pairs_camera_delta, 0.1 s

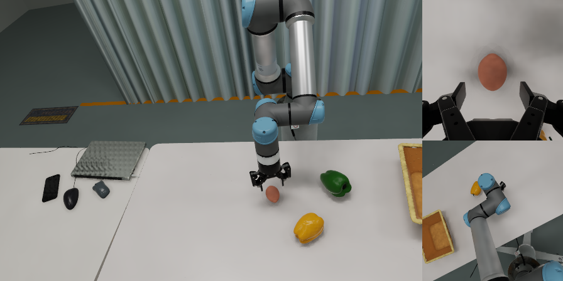R 225 170 1141, 21 69 70, 97 -25 -5, 76. Camera 1039, -20 -69 -70

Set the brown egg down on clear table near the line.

position x=+1 y=+4 z=+4 rotation rx=-0.1 ry=+0.1 rz=+0.0 grip=+1
